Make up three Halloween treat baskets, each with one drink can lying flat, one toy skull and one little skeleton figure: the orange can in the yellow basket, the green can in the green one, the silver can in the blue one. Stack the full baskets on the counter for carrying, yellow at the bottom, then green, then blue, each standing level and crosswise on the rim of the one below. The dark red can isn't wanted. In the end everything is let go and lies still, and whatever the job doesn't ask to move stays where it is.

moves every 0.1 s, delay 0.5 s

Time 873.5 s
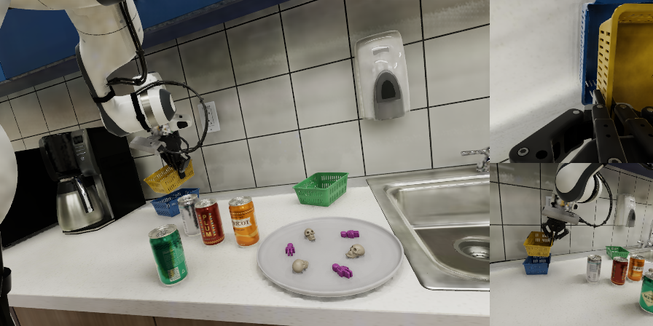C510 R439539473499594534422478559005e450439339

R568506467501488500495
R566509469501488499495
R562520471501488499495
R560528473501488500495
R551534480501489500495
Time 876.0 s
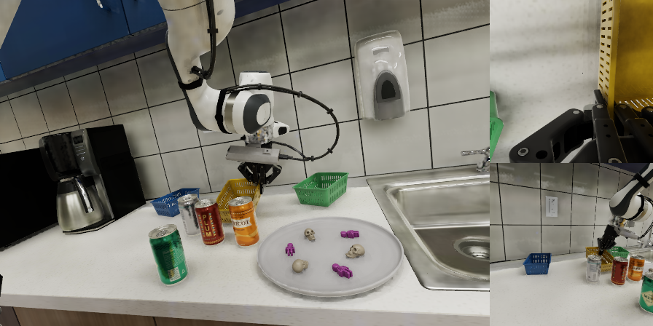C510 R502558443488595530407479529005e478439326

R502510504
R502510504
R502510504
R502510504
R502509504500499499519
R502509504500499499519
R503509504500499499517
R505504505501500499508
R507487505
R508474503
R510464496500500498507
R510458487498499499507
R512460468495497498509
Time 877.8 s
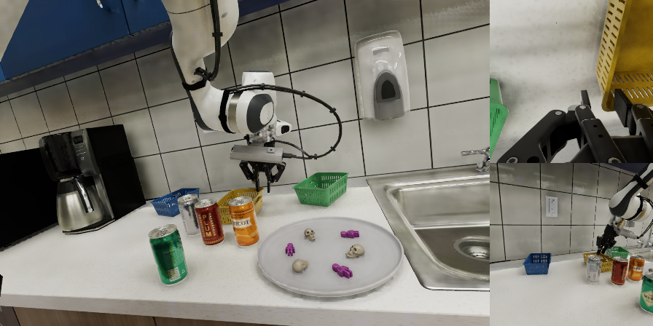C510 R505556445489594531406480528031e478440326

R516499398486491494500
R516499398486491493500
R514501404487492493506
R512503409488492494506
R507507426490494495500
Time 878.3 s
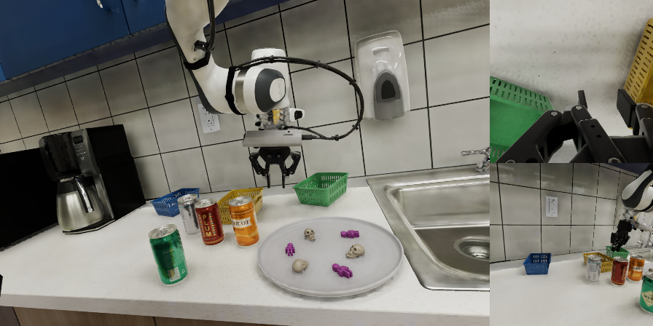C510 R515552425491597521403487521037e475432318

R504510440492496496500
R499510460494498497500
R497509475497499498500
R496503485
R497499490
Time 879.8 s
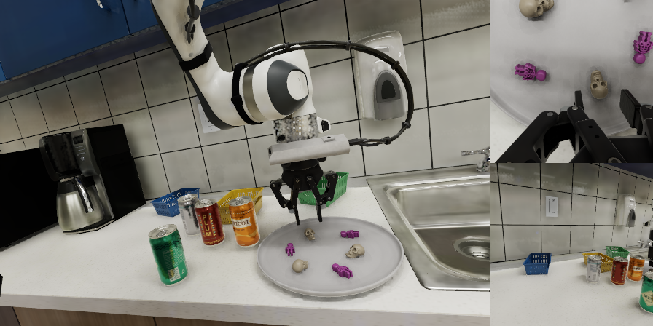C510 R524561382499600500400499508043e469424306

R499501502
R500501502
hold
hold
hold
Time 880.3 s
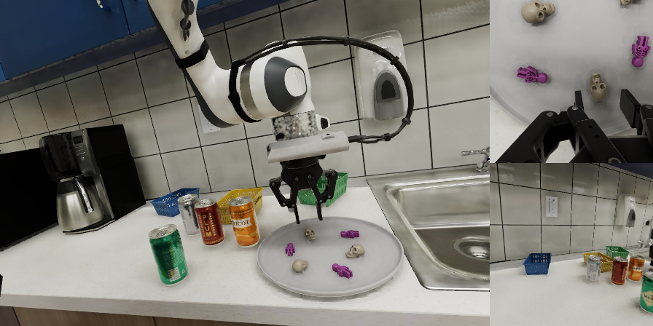C510 R524560382500600500400500508043e467424306

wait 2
R499508502500491500500
R499514502500483500500
R499521502500479500500
R500525501500478500500
R501524500501483501495
R501522500501488501495
R502516500501493501500
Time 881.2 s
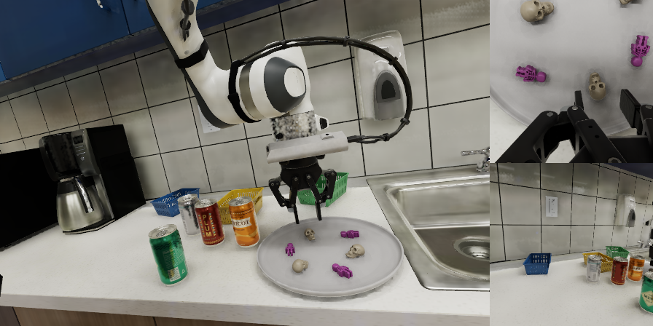C510 R524560382500600499400500506043e468424306

R502511500500495500500
R502506500500496500500
R503503500500496500500
R503501501501497500461
R503501501501497500461
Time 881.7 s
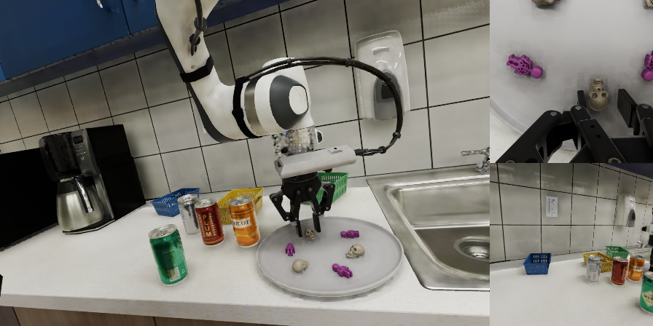C510 R523567382500600499401500487038e472426308

R503501500500497500465
R502501500500497500475
R502501500500498500481
R502501500500499500481
R502501500500500500481
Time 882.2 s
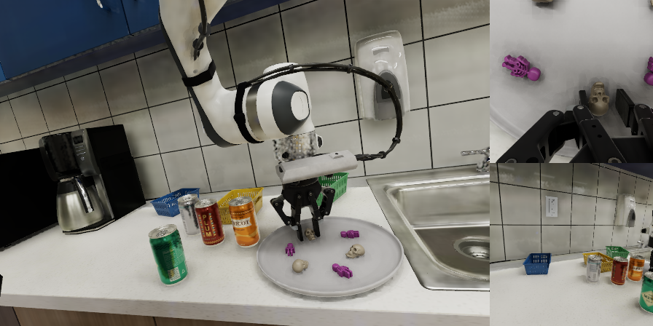C510 R523569382500600499401500486030e473427308

R502501500
hold
hold
hold
R499501501
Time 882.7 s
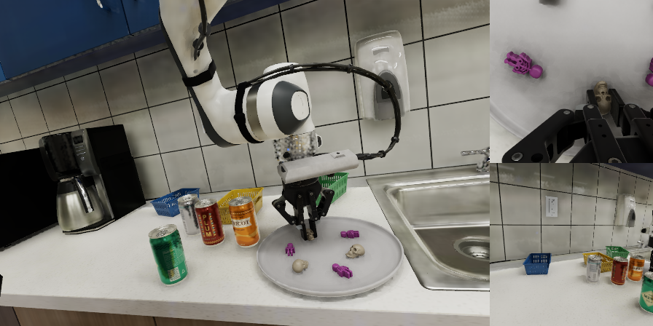C510 R523569382500600500401500483019e473427308

R499501501
R499501501
R499501501
R499501501
R499501501
R497486503
R496470504500501501490
R489458516500504503490
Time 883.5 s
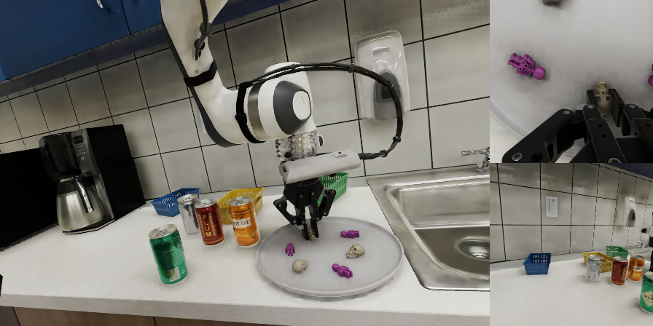C510 R524569382500600500401500483019e474427308

R481448526500506505490
R468451543500510508490
R458459556500513510490
R452470566499516512490
R450478572499518513490
R451484576499519514490
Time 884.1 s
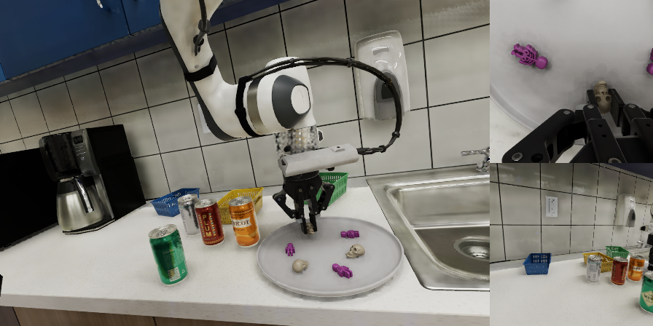C510 R523565385498600500401499485019e473427309

R453487578500519515490
R454488578500519516490
R455487578499519516490
R461490569499517515490
R466492561499515513490
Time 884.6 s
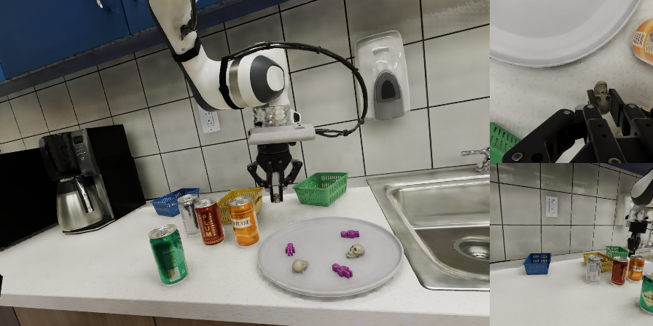C510 R509553408488599503401488500019e470428314

R477495542499511510490
R485497527499508508490
R491494514499506506490
R494491506498504504490
R495487503498503503490
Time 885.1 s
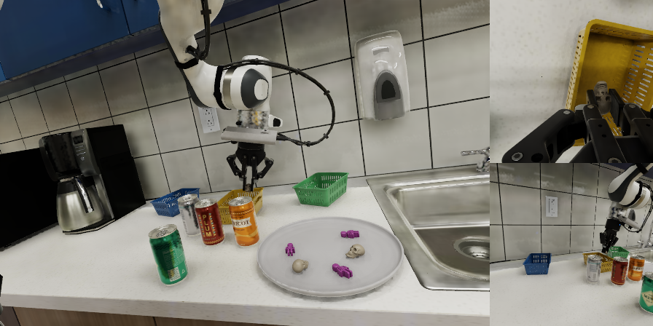C510 R492551435474596508406473519019e475437326

R494486501499503503490
R494486500499503502490
R494487500499502502490
R494488499
R496490498
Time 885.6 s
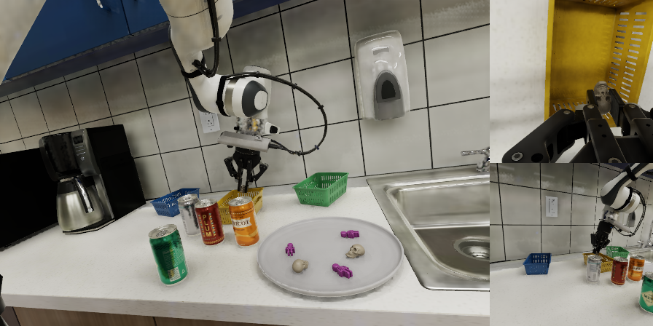C510 R489554444469595510409467525019e477443332

R499493497
R501496496
R501498496
R501500496
R499501497
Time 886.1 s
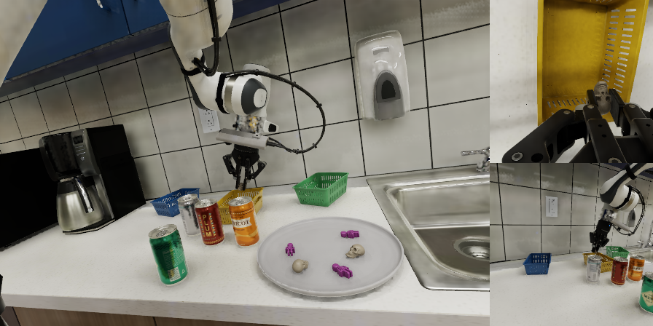C510 R487552445468594510410466527019e477443332

R499501497
R498501497
R499500498
hold
hold
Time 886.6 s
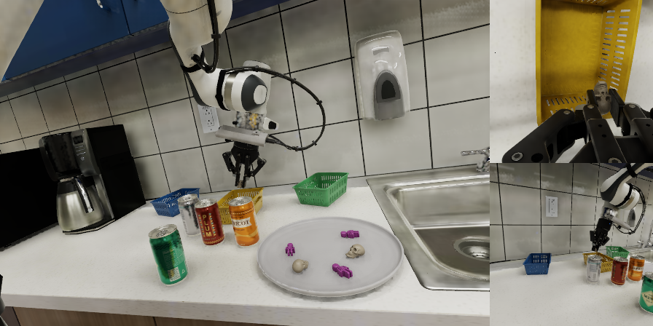C510 R488550445467594510410466527019e477443331

hold
hold
R501501502
R501501502
R501501502
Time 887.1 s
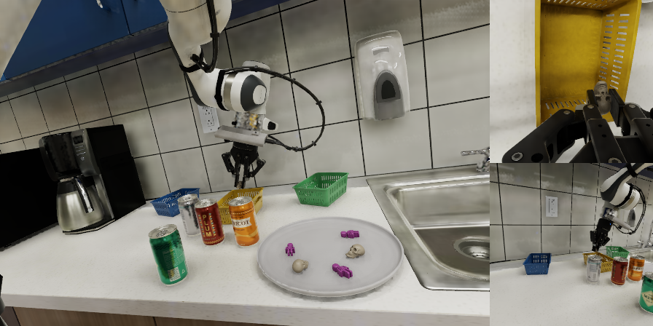C510 R487550444467594509410466527019e477442331

R501501502
R501501502
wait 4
R495502491500502501490
R491502482500504501490
R488505478500505500490
R488505477499506499490
R491510487499505499490
R494515499499504499490
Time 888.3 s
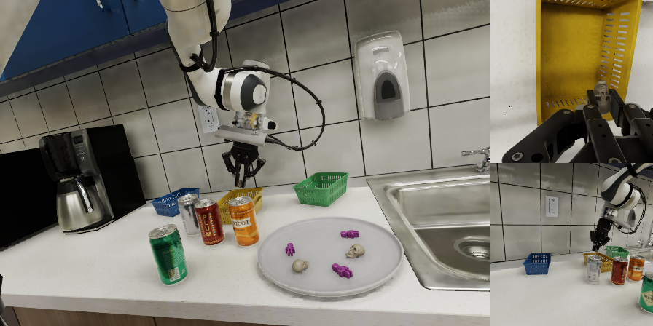C510 R487550444467594510410466527019e476442331

R497522511499504499490
R499527520499503499490
R500531524
R502533525
R504529523
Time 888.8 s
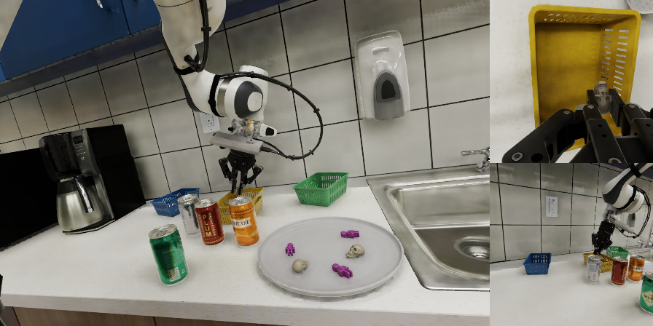C510 R484553439467594512412465531019e475439328

R505524520
R505517515498501498490
R505512512498501497490
R506507509498501497490
R506505508498501497490
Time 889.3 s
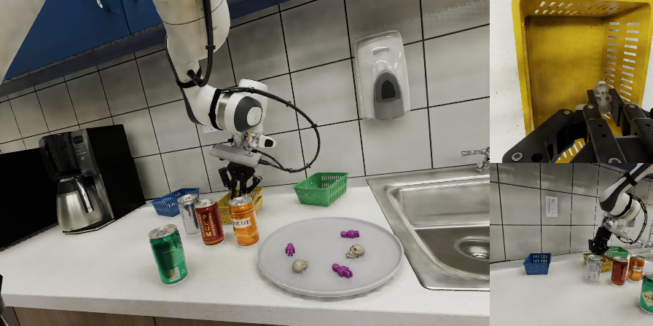C510 R482562443466593513413464533019e477443332

R506505507498501497514
R506505507498501497507
R506495502498501497507
R505483496498500498500
R506467487
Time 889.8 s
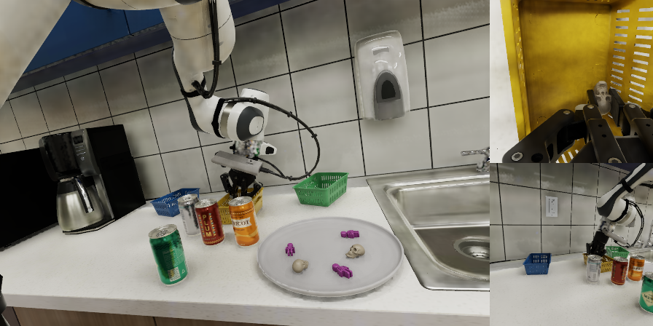C510 R482566445465593514413463533019e478448335

R506452479498499498500
R516447467497499497500
R522448457496498496500
R535464442496497494506
R546480432495495492506
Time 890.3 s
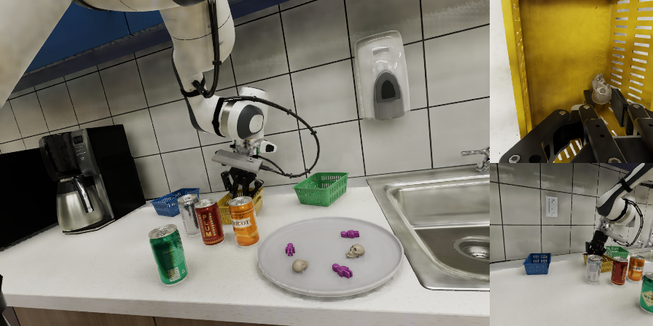C510 R483565447467593514413464534026e478447335

R550493420495493490509
R549500412495492489500
R539501406495491489507
R531499403495491488500
R518499400496491487506
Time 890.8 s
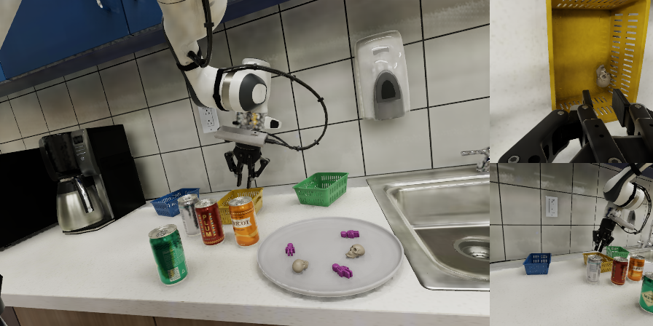C510 R492549439472595513411470534030e475438327

R509500399496491487500
R497506400497491487500
R490510402497492487500
R487516418497493489500
R488520432498494491500
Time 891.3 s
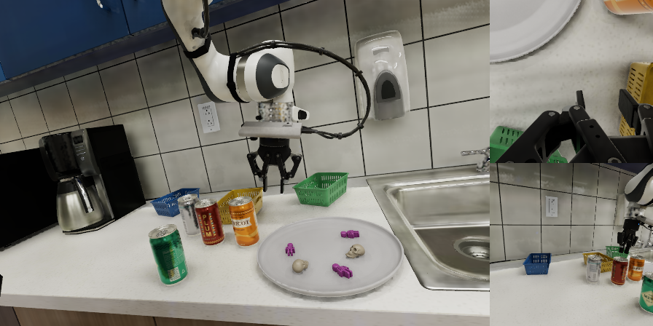C510 R511550412483598505406482529041e471429315

R491518455499495494500
R495516471499496496500
R499508483499497498500
R501503489500497498500
R503500492
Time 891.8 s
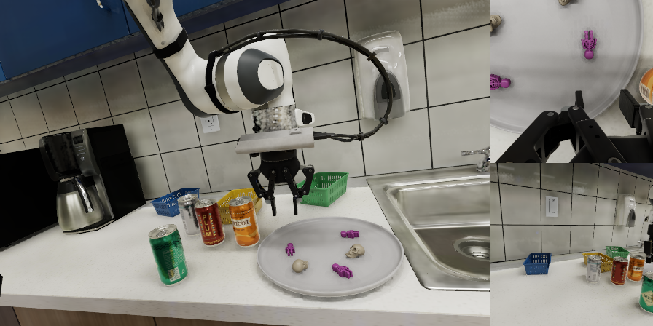C510 R512555382496600501403496523042e459421304

R502500492
R502500491
R502500491
R502499492
R501498494
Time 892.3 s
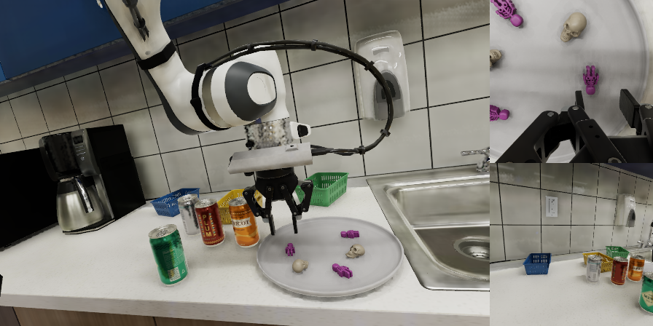C510 R510560375499600500402499521042e457419302

R500497497
R499497499
R499498500
hold
hold
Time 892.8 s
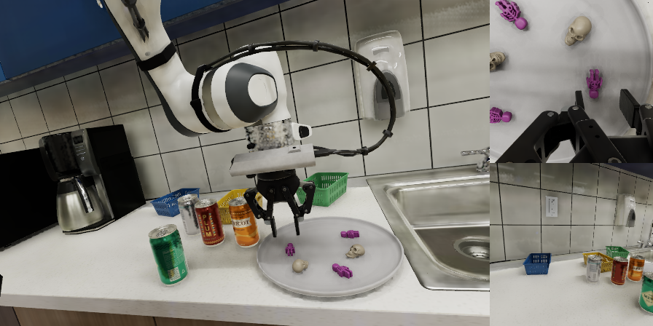C510 R510561373499600500402499520042e457419302

R499501501
R499501502
R499501501
R499501501
hold
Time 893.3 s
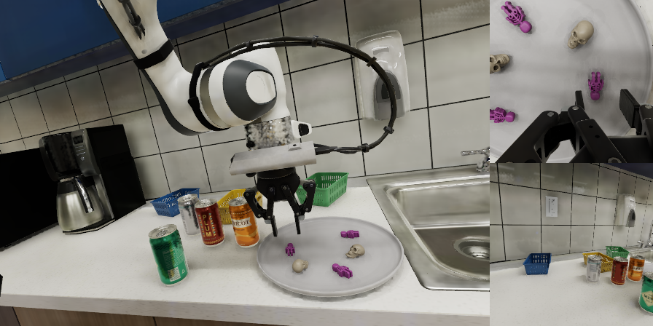C510 R511560372500600500402500519042e456419301

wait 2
R500508501
R500515501
R501521501500502501500
R502526502
R502526502
R503524502
R503518502500502500496
R504512502
R504507502
R505504502
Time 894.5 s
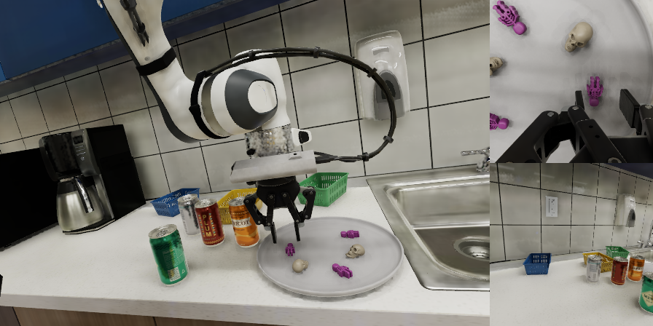C510 R510564372500600500402500518042e458420302

R505503502500503499462
R505503502500503499462
R504503502500502499465
R502503503500501500475
R500502504500500500485
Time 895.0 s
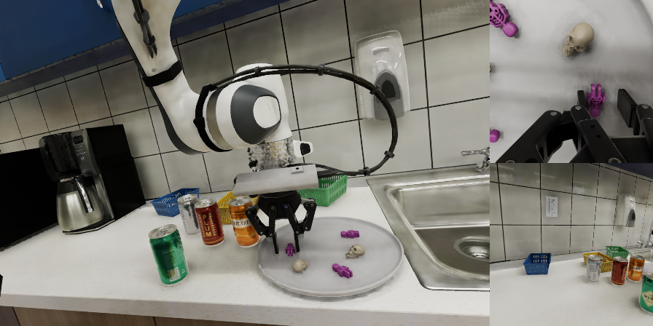C510 R509569372499600500402499518038e462421304

R500501504500500500488
R499501502500500500488
R499501501500500500488
hold
R499485502
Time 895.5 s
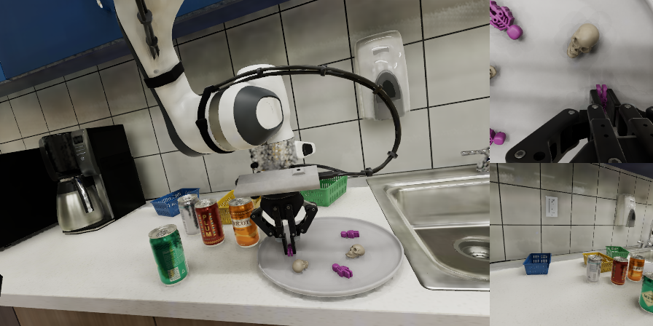C510 R511569372500600500402500520012e463422305

R499469504500500501490
R500454517500501503490
R499443528501502505490
R495444548502502508490
R491451562503503511490
R482465572504503514490
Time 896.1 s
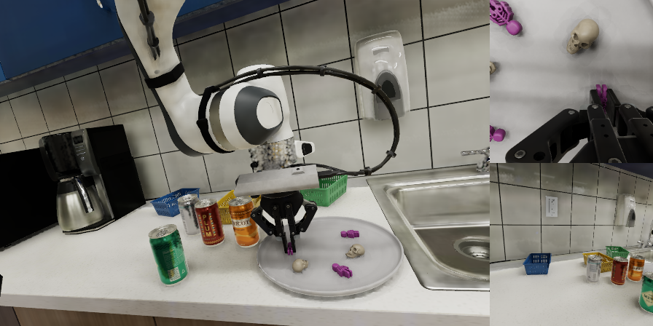C510 R511569373500600500402500520012e462422305

R475478578504505515490
R462490578503506517490
R452497577503506517490
R440498569503506517490
R433496562504506517490
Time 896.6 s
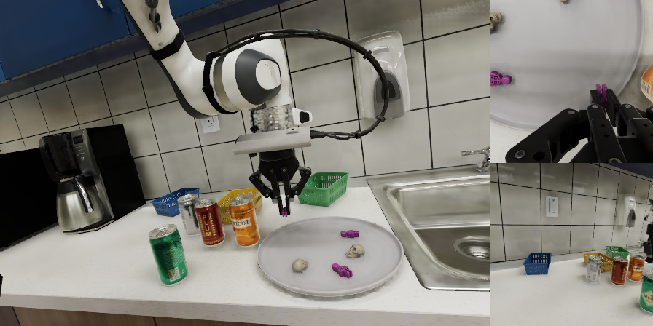C510 R512553387496600502403495524012e460421305

R436495547503505515490
R441494535503505513490
R458496522502504510490
R472497514502503508490
R485496508502502505490
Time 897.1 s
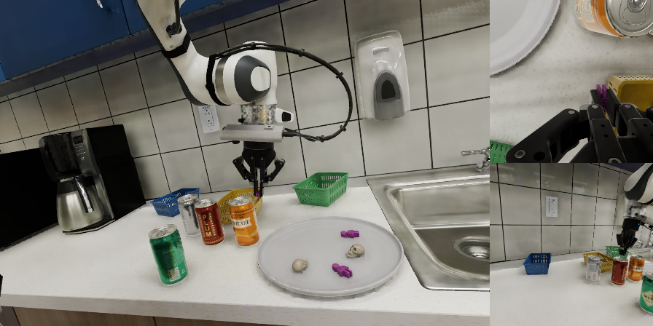C510 R498550414481598508407480530012e466426315

R492494506502501504490
R494493505502501503490
R494491505502501503490
R494491505502501503490
R494491504502501503490
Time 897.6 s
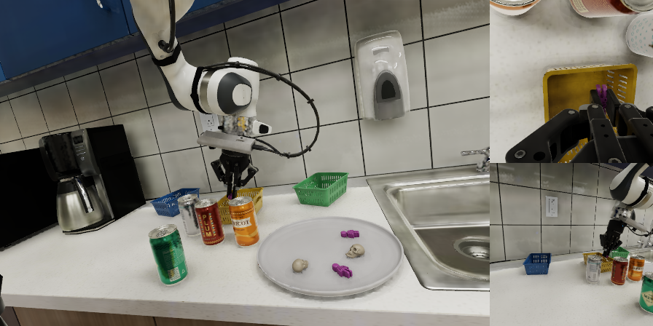C510 R481552425471595510411469534012e466429320

R494492503502500503490
R496494500
R498496498
R500497497
R501498496
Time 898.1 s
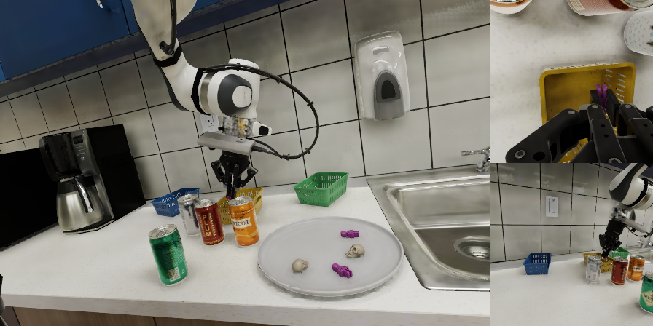C510 R481552426470595511412468535012e467430321

R500498496
R499499496
R499499497
R499499497
R499499498
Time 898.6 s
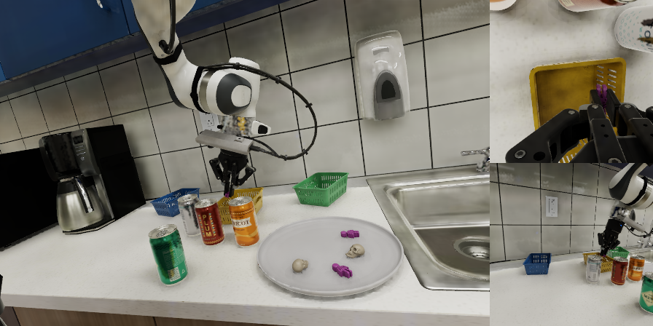C510 R480550427468594513413465535012e467430320

R499500498
hold
hold
hold
hold
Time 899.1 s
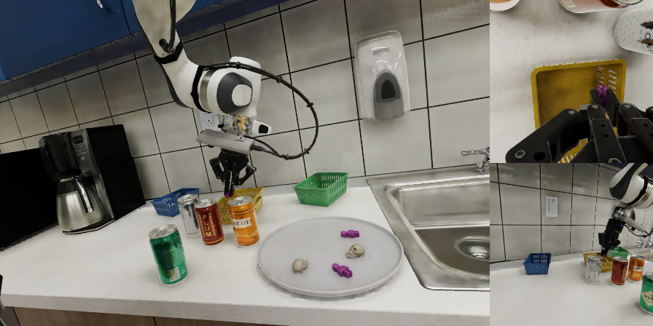C510 R480550427467594512413465534012e467430320

hold
hold
hold
hold
R501509506
R500518511
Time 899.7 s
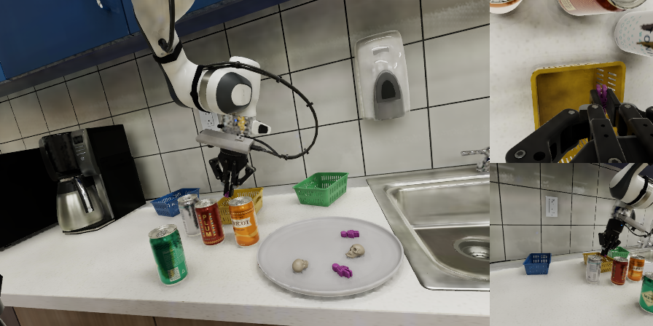C510 R479550426467594512412465534012e467430320

R499529515500501499490
R498539519
R496544518
R497544516
R499538514
R501531512
R503522511
R504516511
R506511510
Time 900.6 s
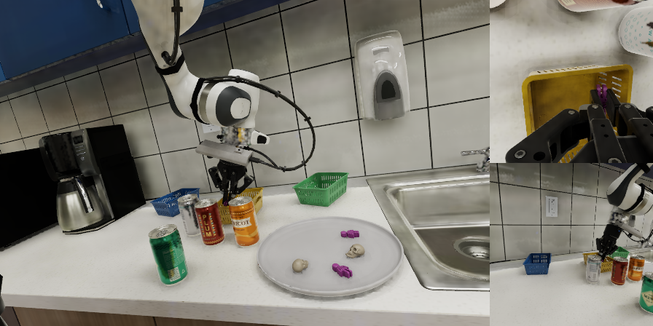C510 R477558428467593513413464534012e469432323

R507509510
R507509510499501497514
R507509509499501498509
R510499510499501498508
R512488509
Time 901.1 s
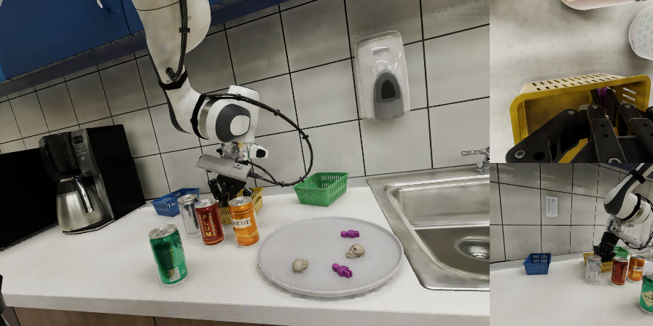C510 R474565429466593513413464534012e471436327

R513470508
R513456505498501500500
R514448497493504503507
R514444489489507506507
R517451477482512511516
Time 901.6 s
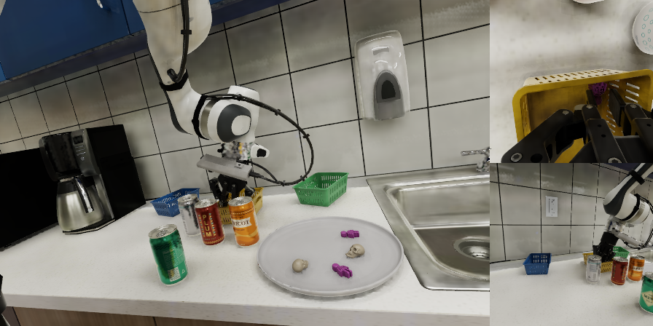C510 R476565431467594513413465534021e471436327

R519460468477516514511
R521472462473520518521
R521481460471522520513
R520489462470523522524
R520495464470524524515
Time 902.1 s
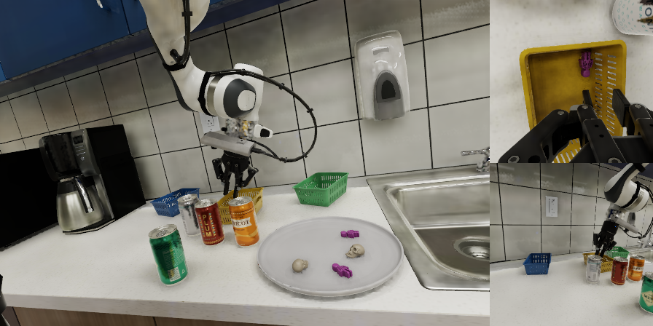C510 R480553433466593511415464538028e470434325

R519497466470524524522
R520497467470524525514
R519495469471524524510
R519494470472524523500
R515496476476520520500
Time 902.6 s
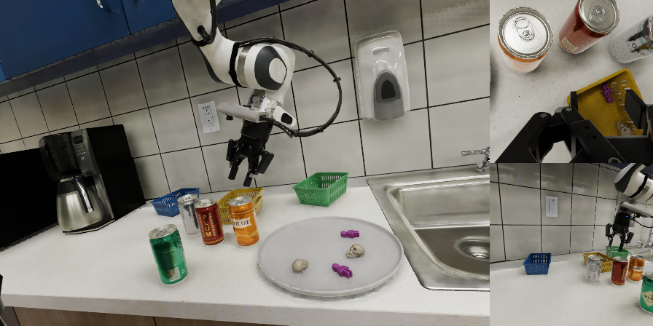C510 R489541415447584489436470571056e475436324

R511498481480517518500
R505501490487512513500
R500502497492508509500
R497499502495504506500
R496494505497502505500
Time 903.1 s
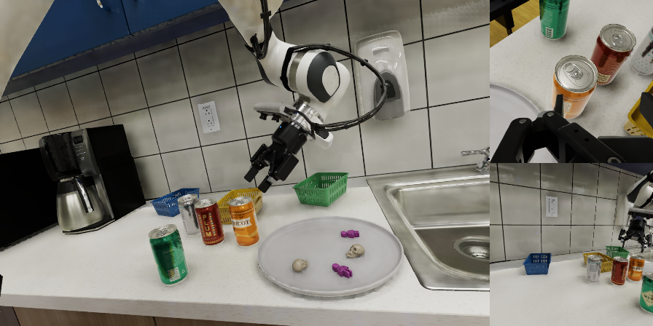C510 R497541399423561480467489594078e487447326

R497492505499502504500
R497491506499502503500
R497492505500502503500
R497492505500502504500
R497494504500501503500
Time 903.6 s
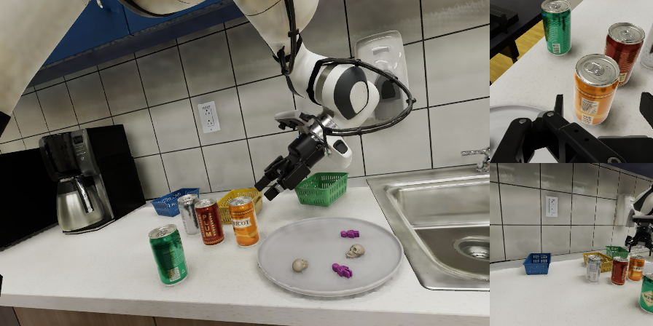C510 R500544394415550482479500598078e493453326

R499497502
hold
hold
hold
hold
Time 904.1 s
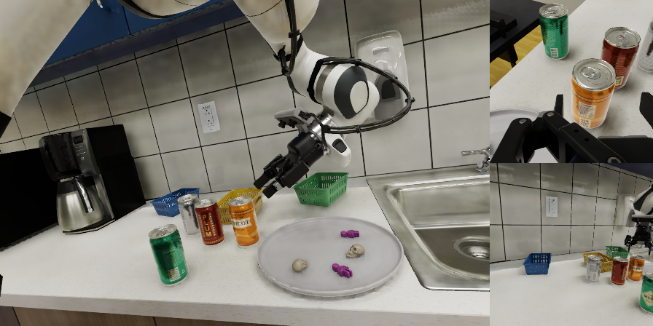C510 R499542395414548482480500598078e493453327

hold
hold
R496508499
R493518497
R487528495
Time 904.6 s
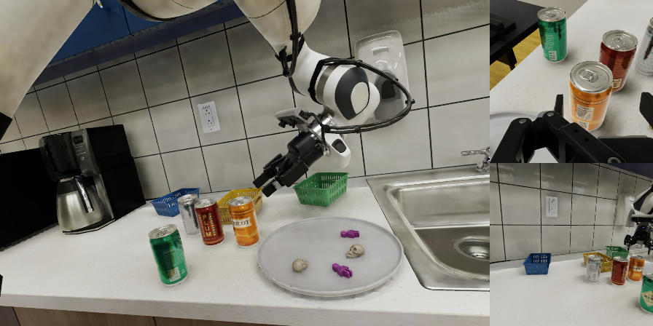C510 R499542395413547483480500598078e494454327

R482537494
R477539493
R474537493
R473530493503499499500
R474523493503499498500
R478516493503499498494
R482511493503499498494
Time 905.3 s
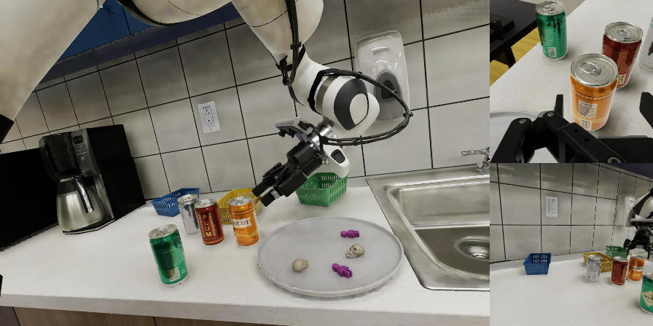C510 R497548395413545482481502598078e494455328

R488506494504499498500
R491503494504499497500
R494501495504499497500
R495500495504499497500
R495499495504499497500
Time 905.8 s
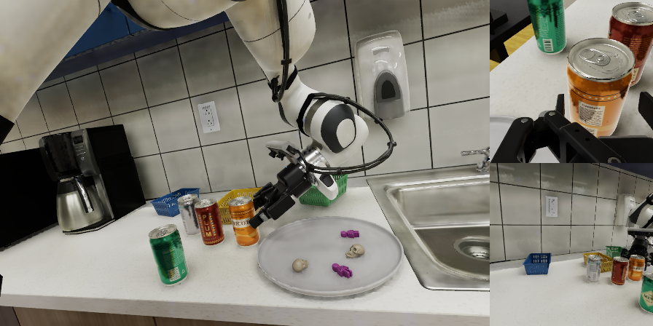C510 R489558393412544482481503598074e493456329

R495500495504499497500
R495499494502499498460
R494499494501500499460
R495501495500500500460
R497503497500500500460
